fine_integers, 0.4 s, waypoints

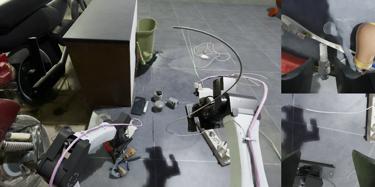R 273 -250 288, 42 9 -90, 19 -98 -1, 87. L 269 106 21, 14 -10 -99, -60 -80 -1, 33. Camera -44 -3 821, 68 0 -74, 3 -100 3
27262,-25046,28766,-30007,-2803,-6739,8700,26893,10642,2098,29198,-9834,2557,3315

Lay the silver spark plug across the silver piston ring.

27252,-25043,28754,-30000,-2693,-6839,8700,26360,10798,1450,29193,-9763,2301,3300
